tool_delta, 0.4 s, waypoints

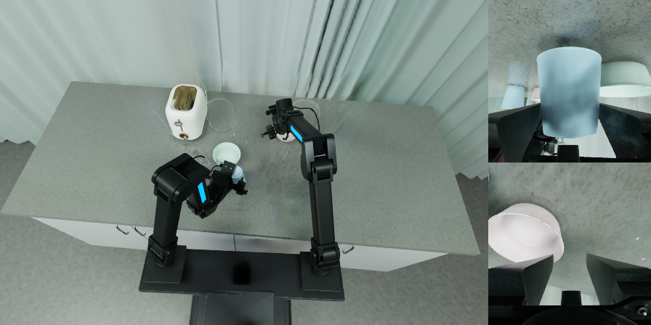R 148 979 702, -10 90 43, -93 7 -36, 40. L -33 983 486, 40 53 74, -89 6 44, 64. Camera 1072, 0 87 49, 100 0 0

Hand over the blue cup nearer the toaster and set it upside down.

R505495518516508489501 L518501509498499506485
